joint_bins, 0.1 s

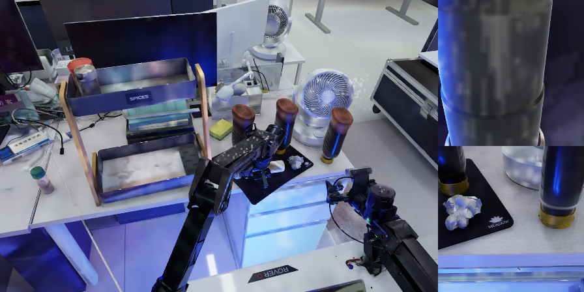R joints 0 2 1 -12 1 2, 238 -304 103, 97 -2 -26, -3 -100 -3, 88. L joints -49 132 117 -53 -15 -133, 386 -72 66, 40 -10 -91, 91 -3 40, 33. Camera -286 236 867, 71 -17 -69, -24 -97 0

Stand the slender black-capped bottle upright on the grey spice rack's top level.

128 128 128 128 128 128 255 128 124 132 121 118 141 0
